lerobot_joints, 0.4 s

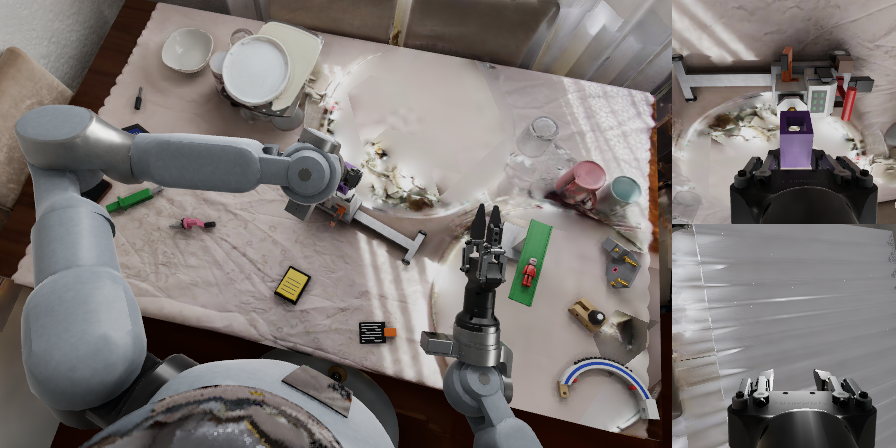R joints -72 41 -13 119 -50 -21 40, 445 -107 360, 82 36 44, -35 -29 89, 49. L joints 3 -35 51 -119 53 -23 73, 493 160 175, 50 -3 -87, 8 100 1, 34. Camera 100 -12 1011, 31 16 -94, 46 -89 0
{"right_j1.pos": -71.6, "right_j2.pos": 41.0, "right_j3.pos": -13.4, "right_j4.pos": 119.0, "right_j5.pos": -49.9, "right_j6.pos": -21.2, "right_j7.pos": 40.0, "right_grip.pos": 48, "left_j1.pos": 3.2, "left_j2.pos": -35.1, "left_j3.pos": 50.7, "left_j4.pos": -119.1, "left_j5.pos": 53.0, "left_j6.pos": -22.8, "left_j7.pos": 73.5, "left_grip.pos": 33}

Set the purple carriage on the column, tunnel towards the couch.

{"right_j1.pos": -71.6, "right_j2.pos": 41.0, "right_j3.pos": -13.4, "right_j4.pos": 119.0, "right_j5.pos": -49.9, "right_j6.pos": -21.2, "right_j7.pos": 40.0, "right_grip.pos": 48, "left_j1.pos": 1.8, "left_j2.pos": -35.2, "left_j3.pos": 54.4, "left_j4.pos": -118.6, "left_j5.pos": 54.0, "left_j6.pos": -21.1, "left_j7.pos": 71.6, "left_grip.pos": 0}
